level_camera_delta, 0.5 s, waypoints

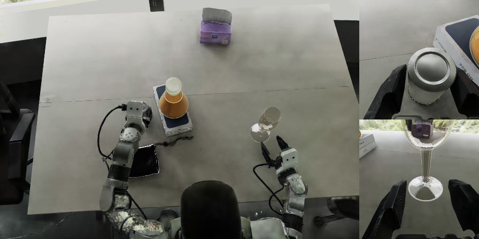R 288 1022 311, -34 13 93, 94 1 34, 53. L -139 1015 434, 13 50 86, 99 -2 -14, 49. Camera 1077, -1 93 36, 100 1 0

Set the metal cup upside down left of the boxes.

R484509550500500500499 L496508499497497500527
